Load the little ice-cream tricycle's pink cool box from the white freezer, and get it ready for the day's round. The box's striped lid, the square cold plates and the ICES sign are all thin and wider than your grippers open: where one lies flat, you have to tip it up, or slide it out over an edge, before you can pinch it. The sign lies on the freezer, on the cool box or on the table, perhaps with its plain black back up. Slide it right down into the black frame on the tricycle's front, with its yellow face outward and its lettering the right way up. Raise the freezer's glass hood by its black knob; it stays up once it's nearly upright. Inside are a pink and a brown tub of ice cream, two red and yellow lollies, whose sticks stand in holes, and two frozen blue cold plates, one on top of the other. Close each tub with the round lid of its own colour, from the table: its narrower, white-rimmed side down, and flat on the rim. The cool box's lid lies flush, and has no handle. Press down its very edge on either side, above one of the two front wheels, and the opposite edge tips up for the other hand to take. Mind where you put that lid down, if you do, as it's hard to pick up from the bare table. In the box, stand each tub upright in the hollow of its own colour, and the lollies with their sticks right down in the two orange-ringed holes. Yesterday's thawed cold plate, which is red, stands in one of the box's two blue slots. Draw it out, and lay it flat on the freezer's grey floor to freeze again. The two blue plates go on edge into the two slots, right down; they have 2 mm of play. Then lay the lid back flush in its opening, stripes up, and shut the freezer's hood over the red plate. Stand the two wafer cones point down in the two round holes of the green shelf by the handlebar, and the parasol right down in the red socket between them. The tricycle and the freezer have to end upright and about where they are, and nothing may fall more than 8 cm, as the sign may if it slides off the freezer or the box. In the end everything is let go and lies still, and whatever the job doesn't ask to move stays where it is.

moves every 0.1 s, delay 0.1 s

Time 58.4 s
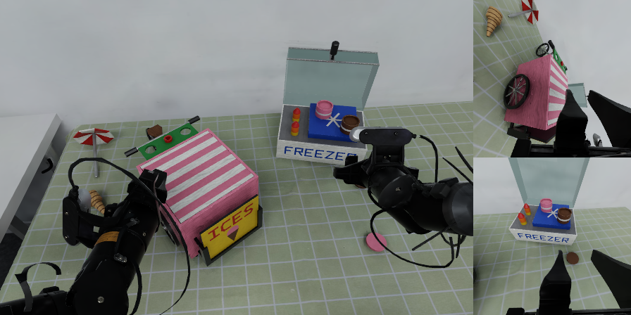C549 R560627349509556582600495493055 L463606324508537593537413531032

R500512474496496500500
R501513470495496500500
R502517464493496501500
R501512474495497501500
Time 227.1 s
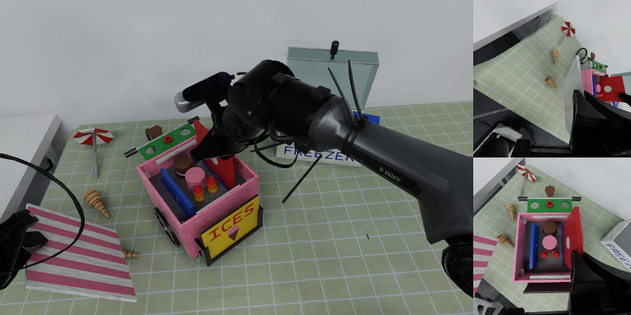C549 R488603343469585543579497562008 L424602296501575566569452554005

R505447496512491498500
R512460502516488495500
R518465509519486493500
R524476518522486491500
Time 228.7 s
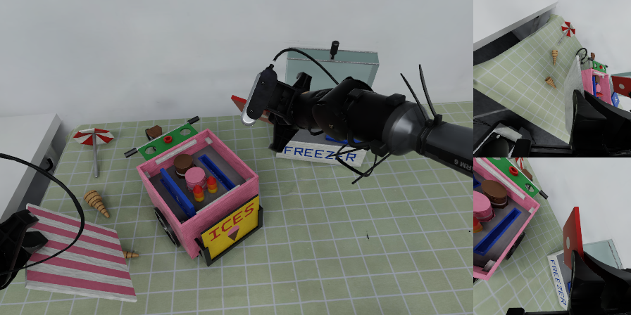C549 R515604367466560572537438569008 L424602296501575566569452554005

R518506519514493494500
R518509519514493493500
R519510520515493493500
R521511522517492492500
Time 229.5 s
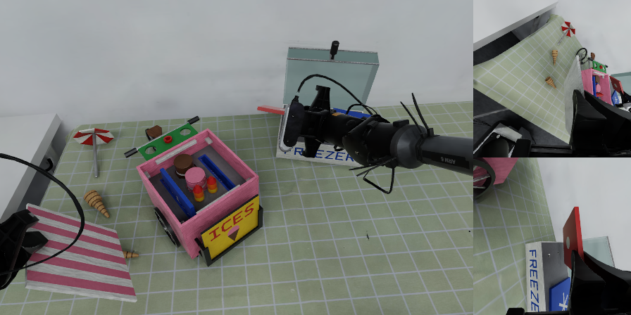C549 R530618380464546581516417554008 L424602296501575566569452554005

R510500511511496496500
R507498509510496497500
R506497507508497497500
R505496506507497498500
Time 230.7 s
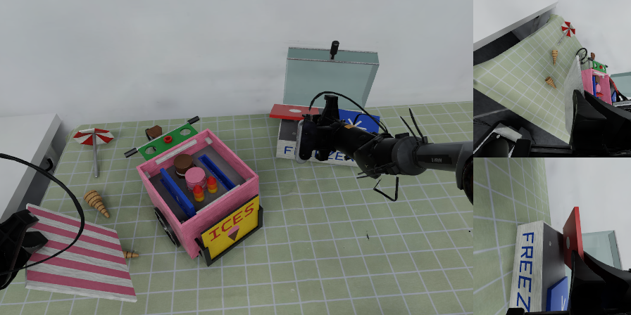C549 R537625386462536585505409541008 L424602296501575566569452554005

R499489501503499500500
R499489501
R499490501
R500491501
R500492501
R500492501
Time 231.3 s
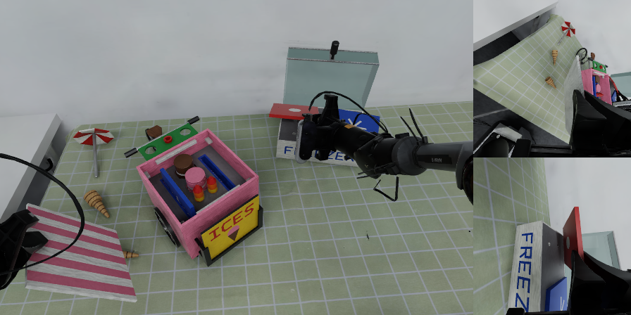C549 R537625386462535585505409540008 L424602296501575566569452554005

R499494500
R499496500
hold
hold
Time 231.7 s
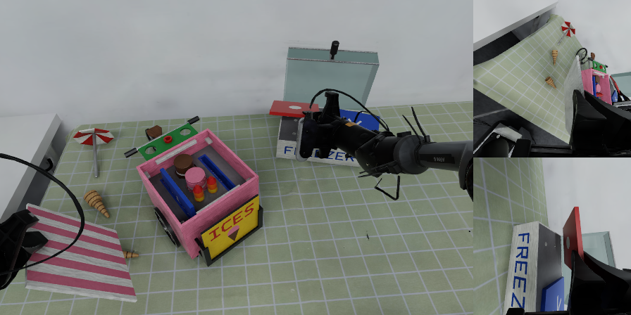C549 R537623386462534586505408539008 L424602296501575566569452554005

hold
R502503499
R504506499
R506510498
R508514497500500500500
R507514497499500500514
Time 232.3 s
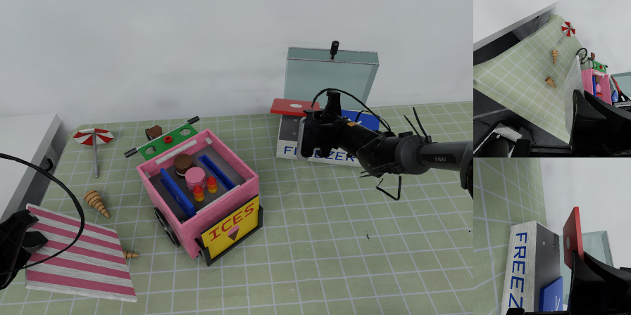C549 R538622386461532586506407537008 L424602296501575566569452554005

R504514497498500500506
R502514498
R502516497497500499500
R502516497496500499500
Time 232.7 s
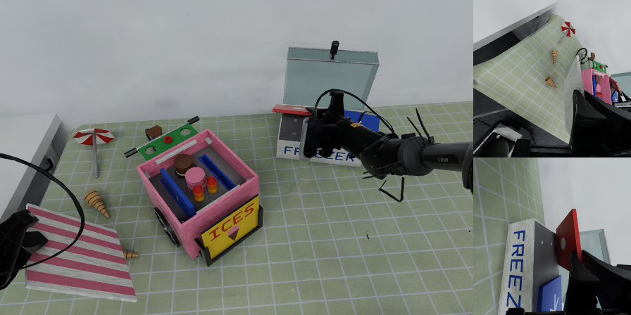C549 R538622387461530587507407535014 L424602296501575566569452554005

R502517497496500499500
R502515497496500499500
R502517498492500500522
R501515499489500501522
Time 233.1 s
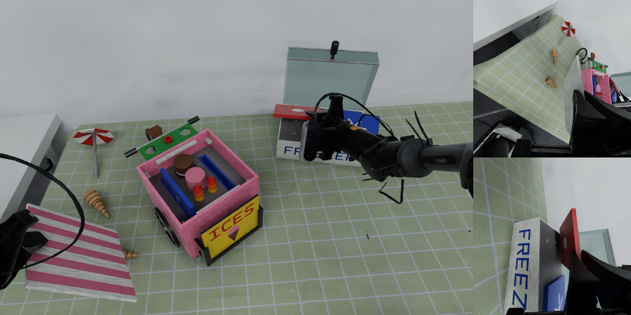C549 R539625386460532586506408537019 L424602296501575566569452554005

R501514499487500502511
R501507501491501501500
R501506501492501501500
R501506502492501501500
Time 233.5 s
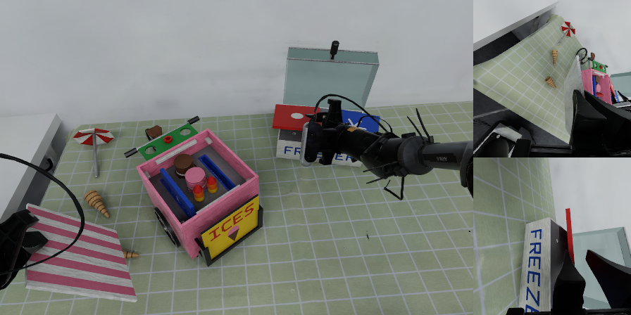C549 R539629385459542581508413549035 L424602296501575566569452554005

R501507502490501502500
R501508502490500502500
R502505502493501501500
R502502502496501500500
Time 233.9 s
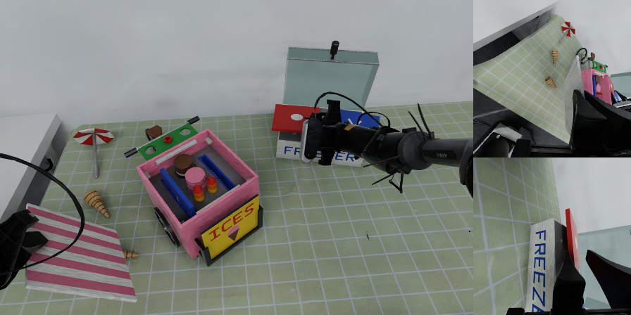C549 R538631384458548577509418556035 L424602296501575566569452554005

R503500502
R503499503
R502498503
R503498503
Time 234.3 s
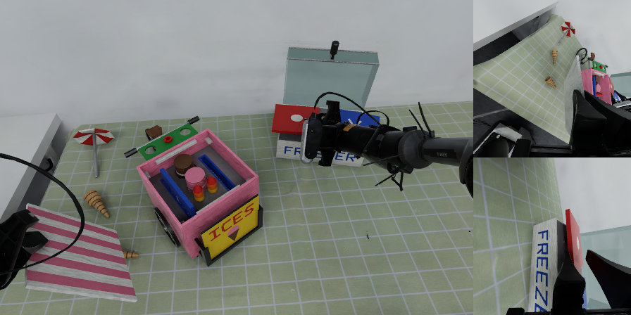C549 R538632384458550576509419558035 L424602296501575566569452554005

R502498502
R501499501
hold
hold
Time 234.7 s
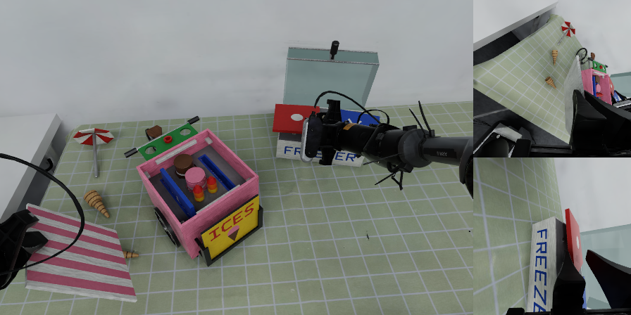C549 R539632385459550576509419558035 L424602296501575566569452554005

hold
R498499495
R496498489
R496499489
R496497488
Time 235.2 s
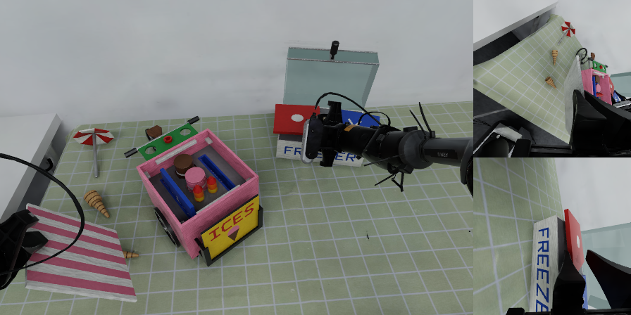C549 R539633384460551576510420559035 L424602296501575566569452554005

R493497487
R492496486
R492497489
R492497490
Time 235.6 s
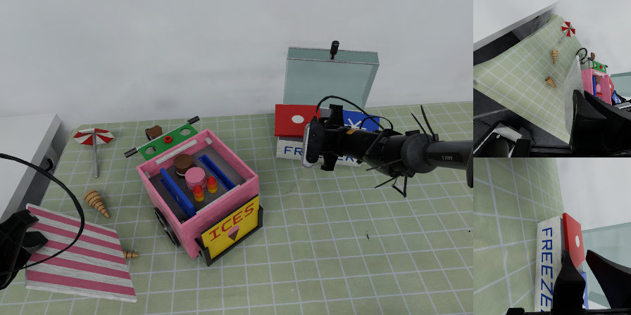C549 R539632381460551576510420559035 L424602296501575566569452554005

R493497489
R493497488
R492497487
R492497490
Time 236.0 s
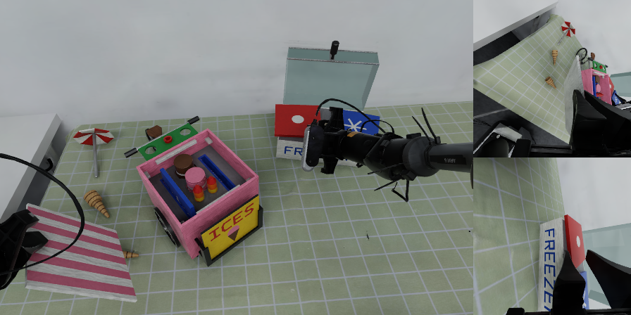C549 R539632378460551576510420559035 L424602296501575566569452554005

R493497493
R494497495
R494497496
R494498496
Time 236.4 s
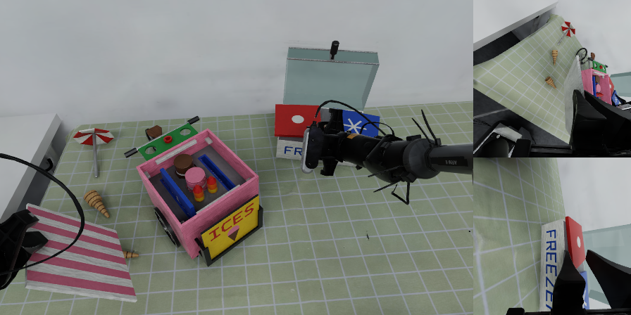C549 R539632377460551576510420559035 L424602296501575566569452554005

R494498496
R495498496
R497498498
hold
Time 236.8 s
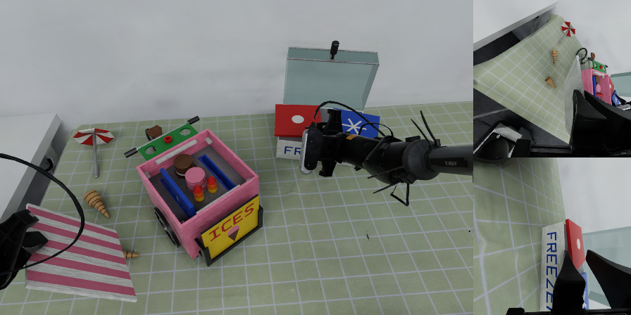C549 R537632377459550576509419558035 L424602296501575566569452554005

hold
hold
hold
R506497498499503507540
R511494497496507514540
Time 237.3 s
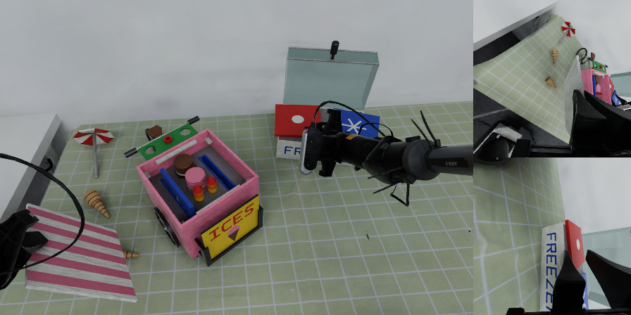C549 R537632376459550576510419558042 L424602296501575566569452554005

R515491497494509519528
R519489498493511521509
R520490498493511521500
R519491497493510521500
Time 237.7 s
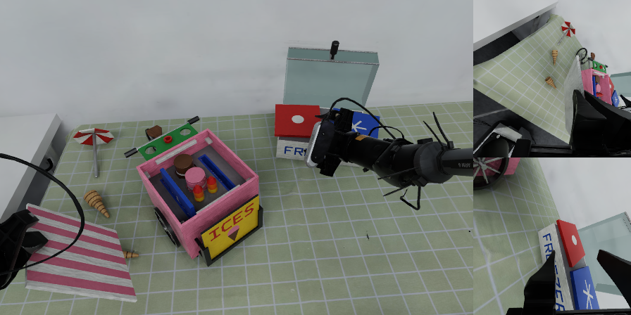C549 R540629375457545578532427560077 L424602296501575566569452554005

R519492498493509521500
R519493499493509521500
R519493499493509521500
R519494499493509521500
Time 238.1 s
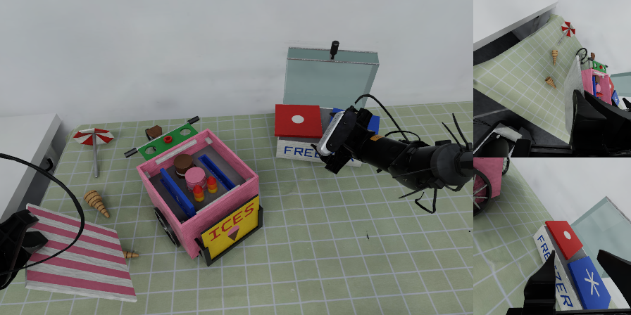C549 R545626374456540580555441560077 L424602296501575566569452554005

R520494499493508521500
R520495499492508521500
R520495499492508521500
R519495500492508521500
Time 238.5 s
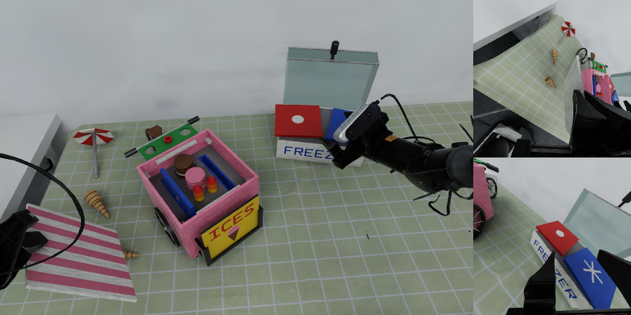C549 R550624374455535582573461556077 L424602296501575566569452554005

R519496500492508521500
R520496500492508521500
R520497500492508521500
R520497500492508520500
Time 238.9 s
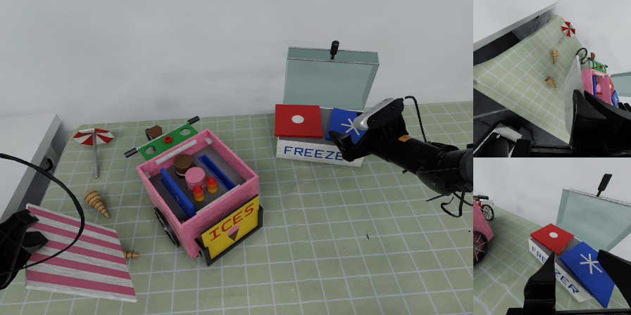C549 R555622374456531584585485550077 L424602296501575566569452554005

R520498500492508520500
R520498500492508521500
R520499500493507521500
R520499501493507521500
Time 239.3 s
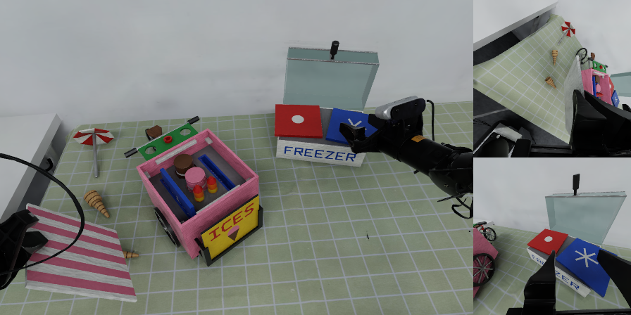C549 R561620374457527586590510542077 L424602296501575566569452554005

R519501501492507521500
R519505501491507521500
R519507501490507521500
R519509501490507521500
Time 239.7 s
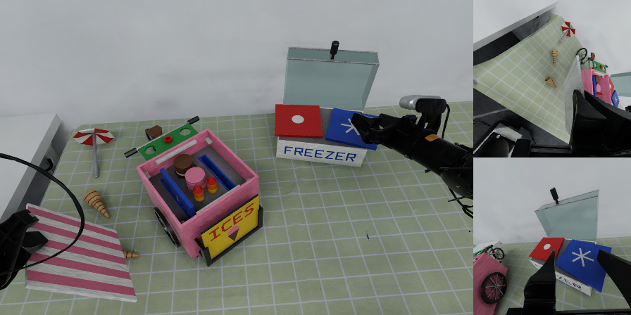C549 R566617374459522589588534532077 L424602296501575566569452554005

R518510502490507521500
R517511503491506521500
R516512503491506521500
R516512504491506521500
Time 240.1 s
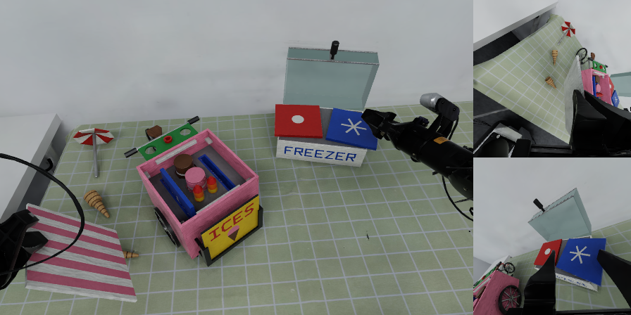C549 R570618375461521590579558521077 L424602296501575566569452554005

R515512506491506521500
R514513506491506521500
R513516507492506521500
R511518507492505522500
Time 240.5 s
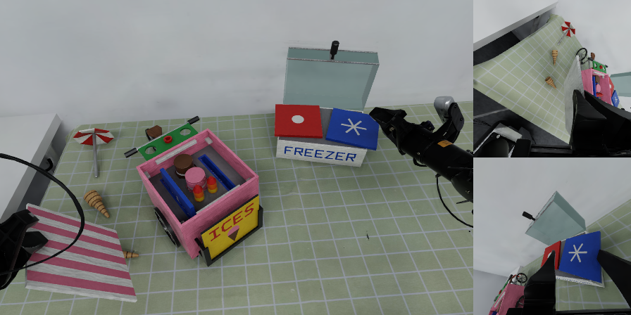C549 R574620376463519591564577510077 L424602296501575566569452554005

R511518508492505521500
R510516508493505518500
R509514507494505515500
R508510505496504509500
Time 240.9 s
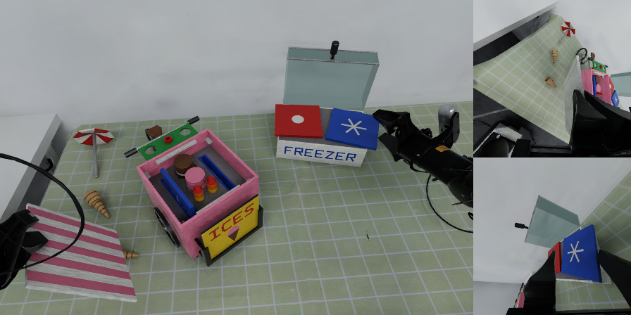C549 R575625378463518591544590499077 L424602296501575566569452554005

R507510504497503508500
R507510505497503509500
R507512505496503510500
R508512505495503511500
